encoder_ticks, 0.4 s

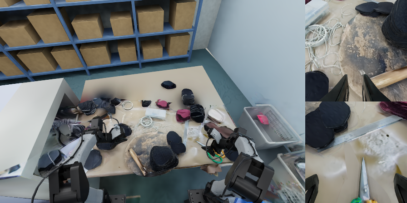R joints -37 87 52 -52 -46 -84, 273 -336 100, 46 55 -70, 75 -66 -3, 98. L joints 5 90 60 -47 51 73, 314 179 142, 22 -76 -61, -96 -28 -1, 20. Camera -42 3 895, 65 -1 -76, -5 -100 -3
1624,3042,2637,1459,1528,1089,98,2110,3068,2730,1518,2625,2878,20

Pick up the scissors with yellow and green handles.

1566,3072,2615,1487,1532,1031,98,2110,3068,2730,1518,2625,2878,20
